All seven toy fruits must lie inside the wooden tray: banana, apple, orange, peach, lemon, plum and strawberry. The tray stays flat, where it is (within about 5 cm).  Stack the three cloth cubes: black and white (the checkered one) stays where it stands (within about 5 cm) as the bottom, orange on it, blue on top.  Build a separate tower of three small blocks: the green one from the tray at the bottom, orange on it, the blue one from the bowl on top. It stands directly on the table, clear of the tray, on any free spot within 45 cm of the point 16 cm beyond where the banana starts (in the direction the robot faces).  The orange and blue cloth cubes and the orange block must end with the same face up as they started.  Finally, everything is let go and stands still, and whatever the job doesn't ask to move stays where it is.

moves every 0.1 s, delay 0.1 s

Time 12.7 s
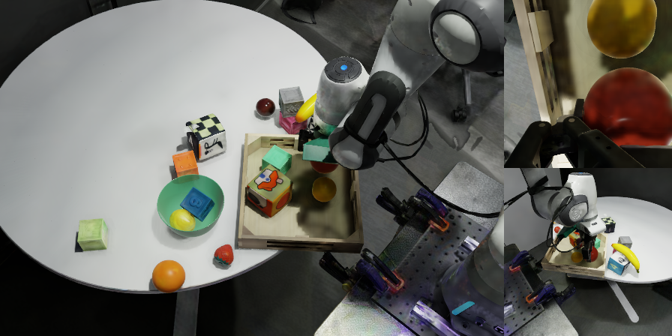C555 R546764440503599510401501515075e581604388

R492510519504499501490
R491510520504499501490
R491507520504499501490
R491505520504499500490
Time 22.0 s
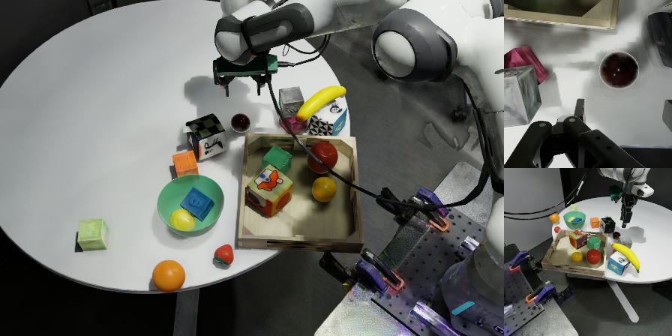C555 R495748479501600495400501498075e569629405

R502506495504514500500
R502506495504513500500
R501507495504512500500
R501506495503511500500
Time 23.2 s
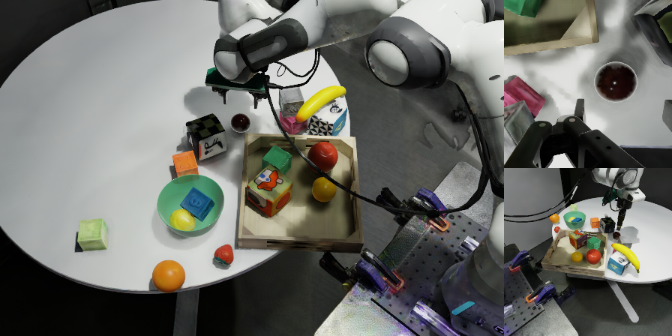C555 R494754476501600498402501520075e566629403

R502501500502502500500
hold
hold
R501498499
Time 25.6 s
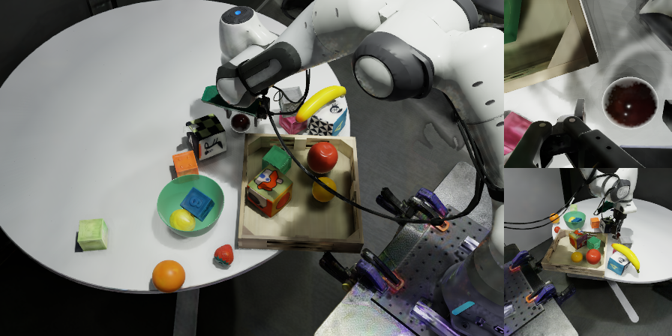C555 R495767474502600500407502537075e562635403

R490516505
R490517505499502502500
R491517505499502502500
R491515506500502502500
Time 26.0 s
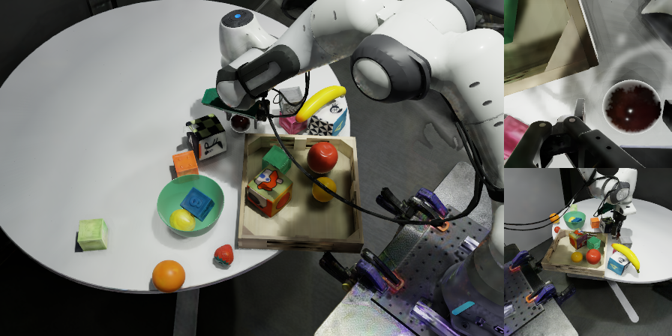C555 R495770473503600500407502537075e562636404

R491513506
R491511505
R491510505
R491509504
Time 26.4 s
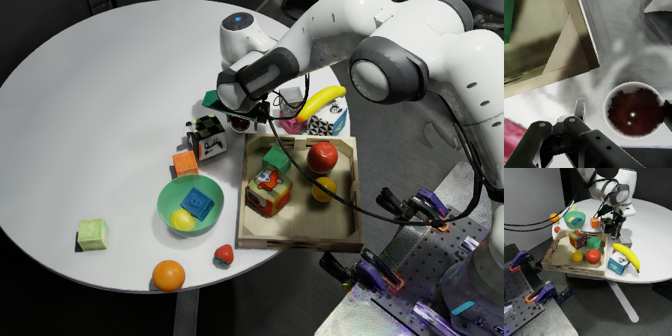C555 R495771474502600500407502538075e561638404

R491509504
R492509504
R492509504
R492509504499501502460
R493508504499501502460
R494506504500500502460
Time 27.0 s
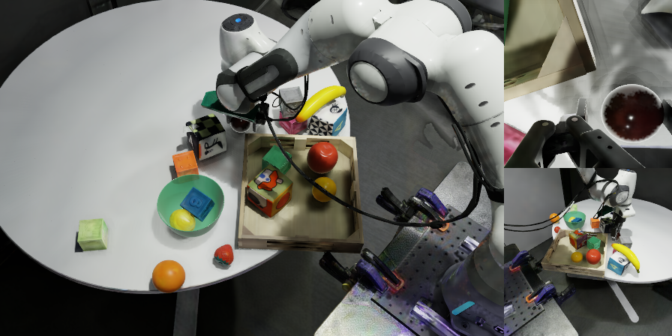C555 R494772474502600500408501539067e561639404

R496504503500500501460
R498502501500499501460
R500502500499499500460
R501502499499499500460
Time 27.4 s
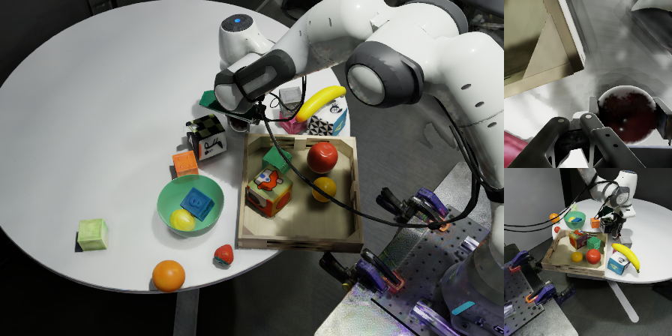C555 R493773475500600500408500540053e560640405

R502502499
R502502498
R502502498
R502502498
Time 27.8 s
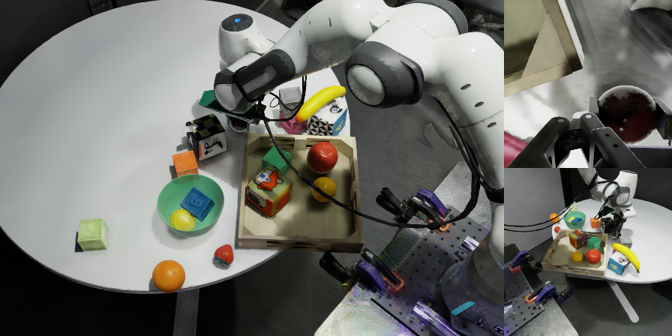C555 R493773475500600500408500539053e560640405

R502502498
R502502498
R502502498
R502501498
R506490495
R509478491
R511455489500498499490
R512432486500497499490
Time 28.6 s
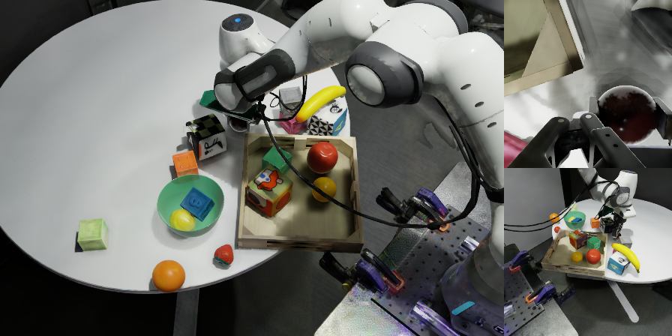C555 R493773475500600500408500539053e561639404

R520416475500495500490
R519426476500496500490
R527427465500495499490
R532445456500496499490
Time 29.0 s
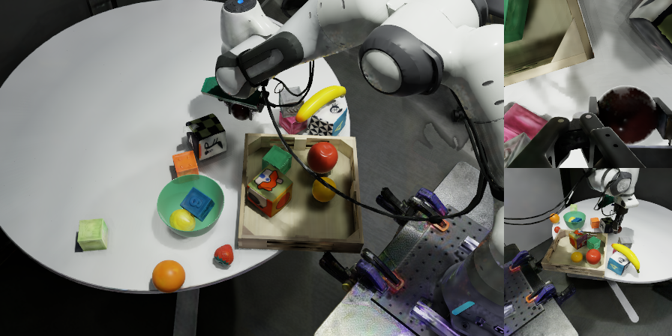C555 R495758473500600500406500535053e564629401

R536457449500496499490
R539465446500496500490
R531472457501497501490
R531476458502497501490
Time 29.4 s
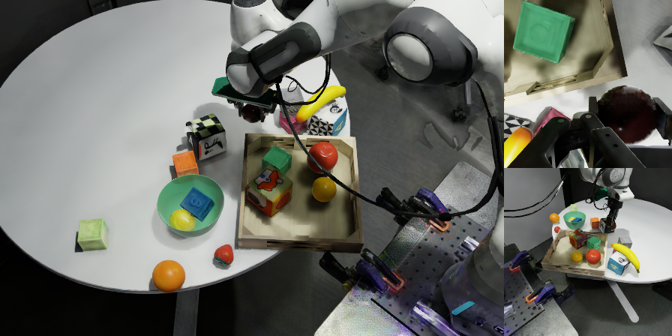C555 R502750462501600498405502532053e569617395

R531480458503497501490
R533482454503497502490
R528482461503497502490
R529482460503497502490
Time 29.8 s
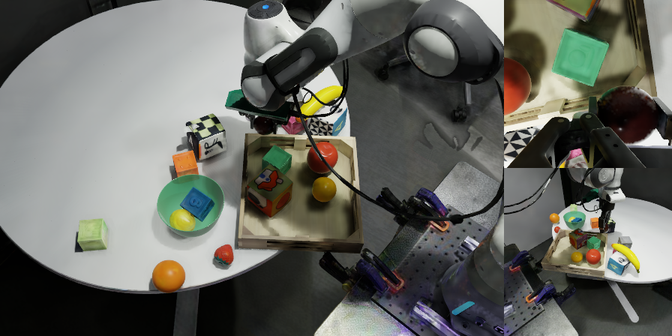C555 R509750452502600497404503529053e574610390

R530481459503497502490
R532482455503496502490
R527481462503497502490
R528481461503497502490
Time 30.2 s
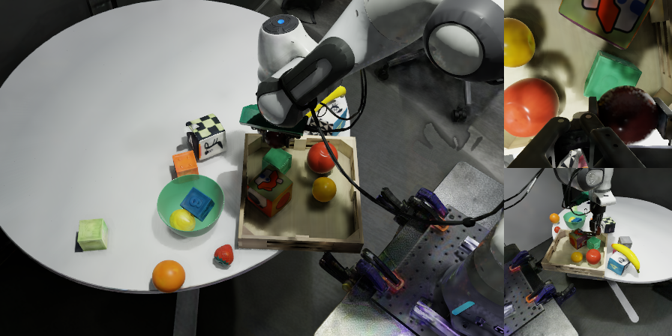C555 R516750442502600497404503527053e577605385

R529481460503497502490
R532483456504497502490
R527483463504497502490
R527483462504497502490
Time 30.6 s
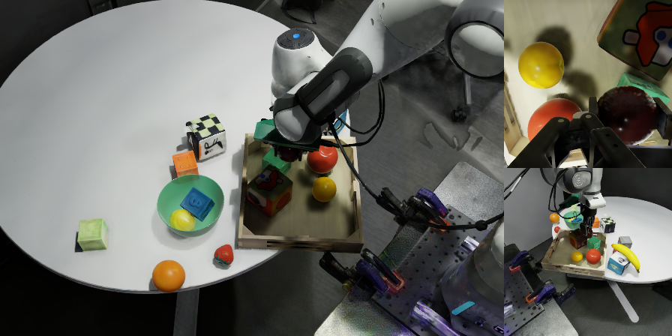C555 R523750432502600497403503525053e581600380

R528483461504497502490
R531484458504496502490
R525484466504497503490
R525490466504497503490
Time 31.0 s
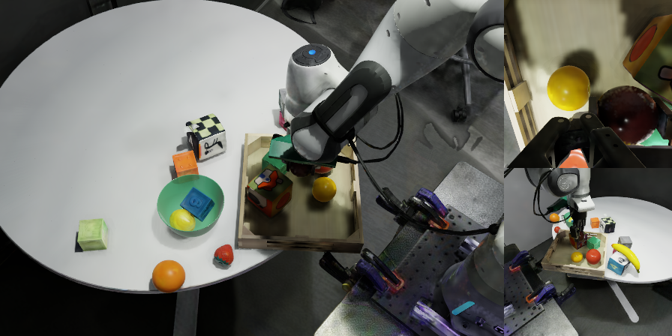C555 R530750422503600497402503522053e585597376

R525496466504497503490
R528501462503496502490
R525512464503496502490
R521519469503495502490
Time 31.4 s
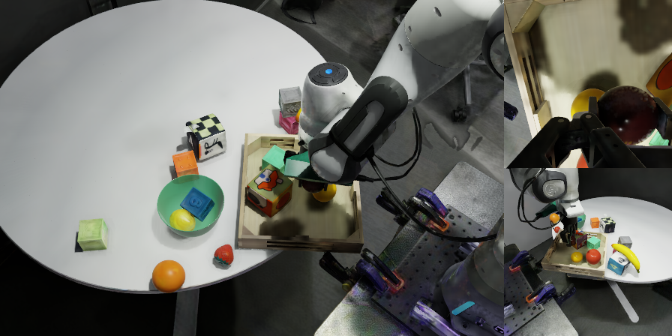C555 R537753413502600497402503519053e586595373

R517523475503496503490
R512520482503497502490
R506521489503497502490
R502518494503498502490
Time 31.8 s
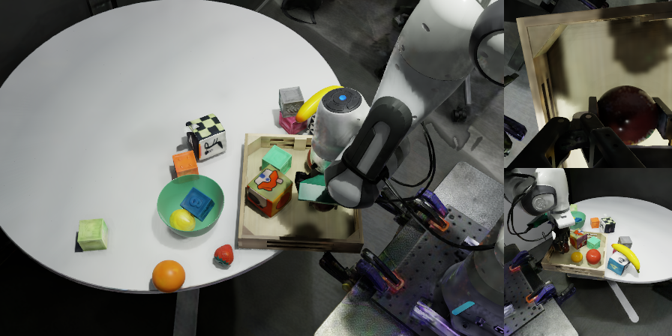C555 R542761406502600498401502515053e583597375

R500516497502499502490
R499513499502500502490
R498509501502500502490
R496506502503500502490
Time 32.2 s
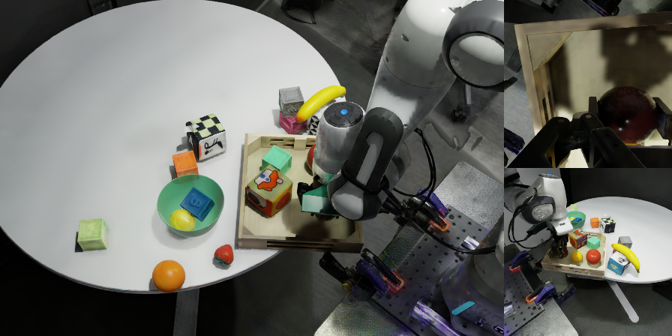C555 R544767404502600498401503514053e578601379

R496505503503500502490
R496504502503500502490
R496502502502500502490
R496499502502500502490
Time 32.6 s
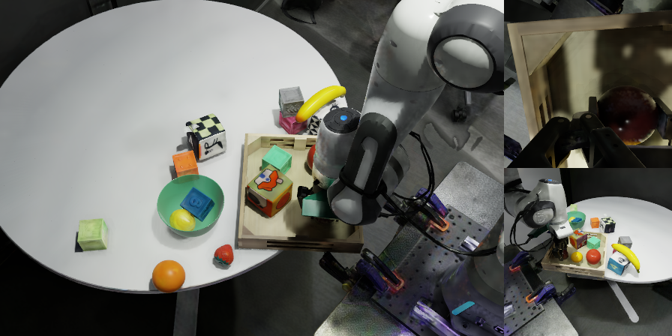C555 R544771404502600498401503513053e575604380

R496497502502500502490
R496495502502500503490
R496495502502500503490
R496496502502500503490
R497496501502500502490
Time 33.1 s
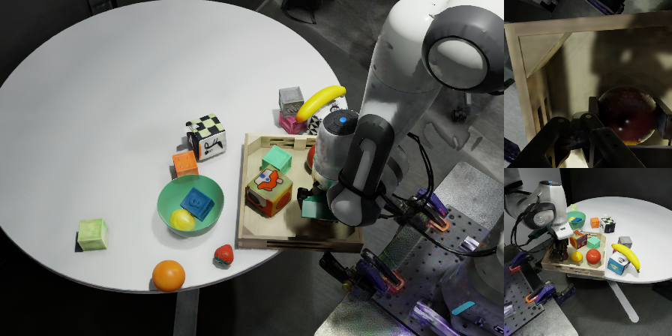C555 R544772404502600498401503513053e574605381

R497496501502500502490
R497496501502500502490
R499496500502501502517
R500496499501501501517
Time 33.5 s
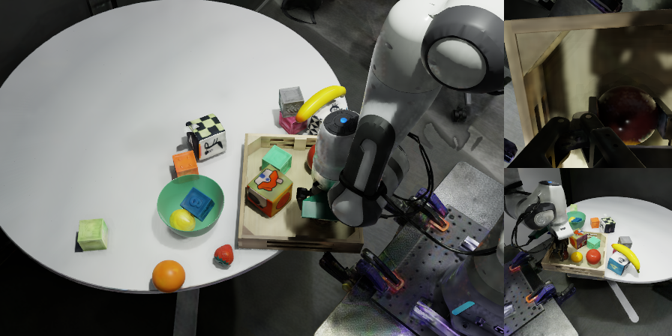C555 R543772404501600499401501512053e574605381

R502496498501501501517
R502496497500501500511
R502497498
R501496498
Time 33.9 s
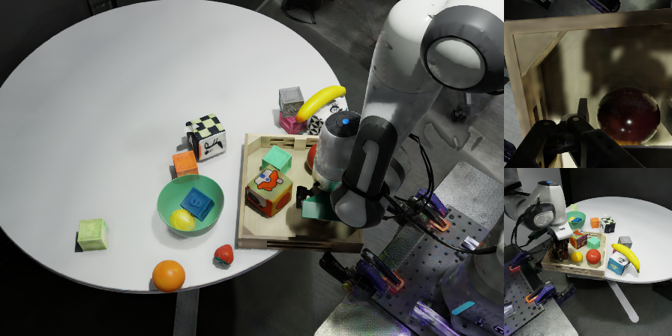C555 R543772404500600500401500513070e574605381

R500496499
R500496499
R500496500
R501497500
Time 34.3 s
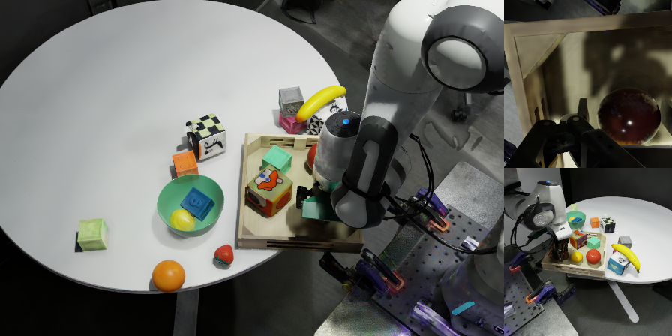C555 R543772404500600500401500514070e574605381

R501498500
hold
hold
hold
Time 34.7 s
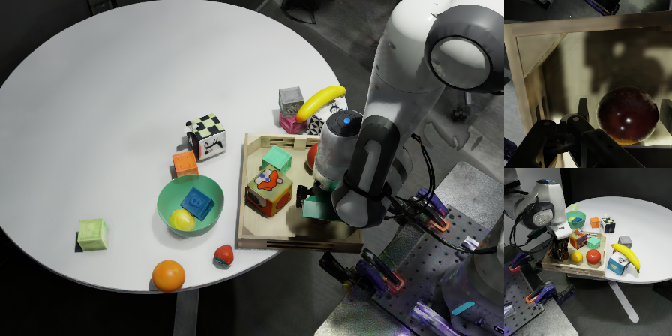C555 R543771404500600500401500513070e575604381

hold
hold
hold
hold
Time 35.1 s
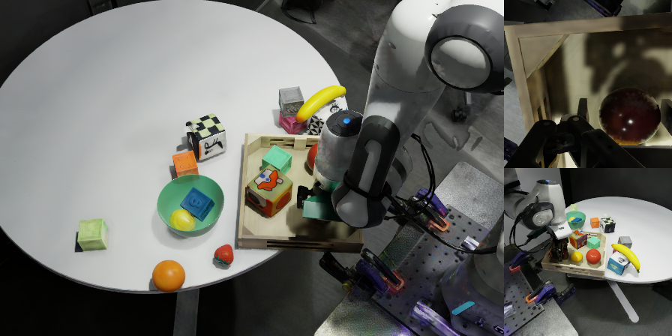C555 R544771404501600500401501513070e575604381

hold
R503489498
R507479495
R504458499500506501500
R501441503501512501500
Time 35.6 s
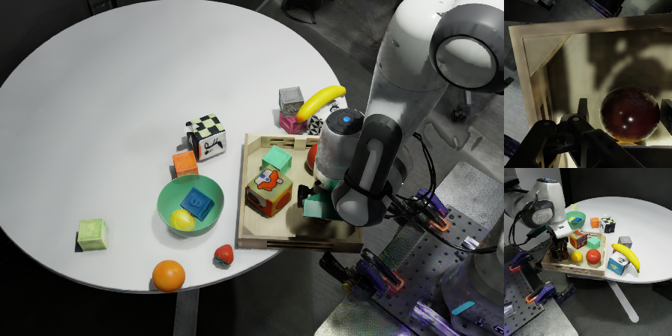C555 R544769404501600499401501514070e577602379

R488434518501518501500
R478434530501521501500
R473451537501519501500
R470470541500516501500
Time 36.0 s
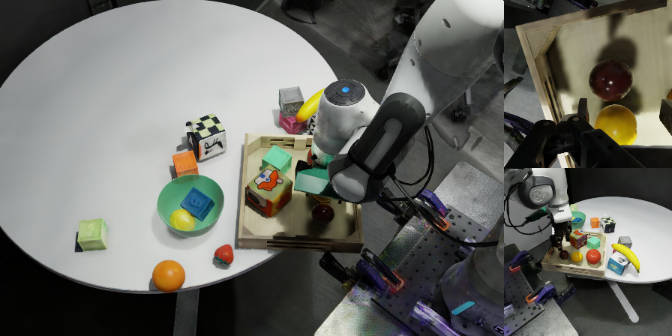C555 R541752409501600500404501529070e589593370

R469487541499514501500
R475499533499511500500
R473507535499509500500
R471512537499508499500
